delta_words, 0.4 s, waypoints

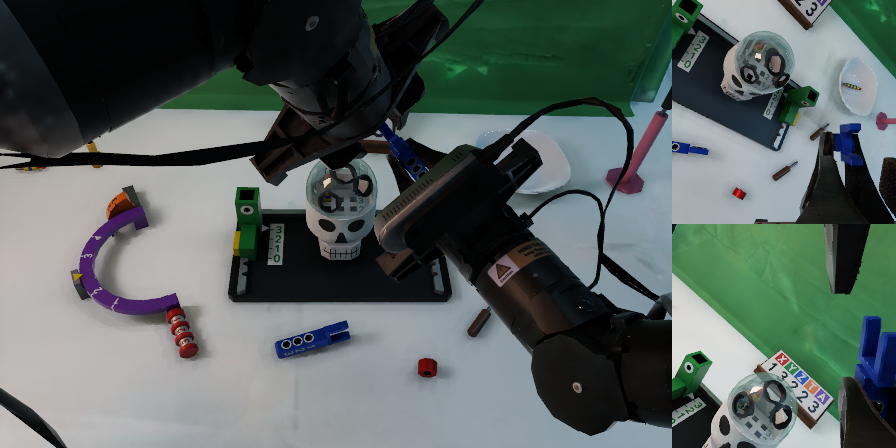R 72 320 359, -44 5 90, 74 -55 39, 14. L 33 259 332, 28 77 58, 74 -56 38, 26. Camera 537, 2 75 67, 100 -3 0

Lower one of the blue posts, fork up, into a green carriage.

R left 7 up 2 near 2 tipaway 2 ccw 1 close 14 L right 0 tipaway 0
